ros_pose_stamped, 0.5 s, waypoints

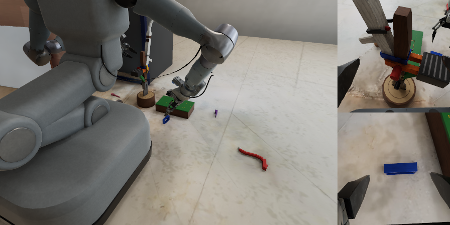R 258 -238 78, 8 50 -86, 99 -16 -1, 81. L 407 69 346, 21 -83 -52, -97 -26 2, 101. Camera -670 -640 755, 76 33 -56, 40 -92 0
right_pose: {position: {x: 0.2576, y: -0.2379, z: 0.0784}, orientation: {x: -0.737, y: -0.623, z: -0.198, w: 0.173}}
right_gripper: {position: 0.0808}
left_pose: {position: {x: 0.4074, y: 0.0691, z: 0.3456}, orientation: {x: 0.694, y: -0.526, z: 0.384, w: 0.309}}
left_gripper: {position: 0.1011}

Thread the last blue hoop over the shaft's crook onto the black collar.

right_pose: {position: {x: 0.2623, y: -0.2210, z: 0.0241}, orientation: {x: -0.735, y: -0.624, z: -0.202, w: 0.170}}
right_gripper: {position: 0.0817}
left_gripper: {position: 0.1014}
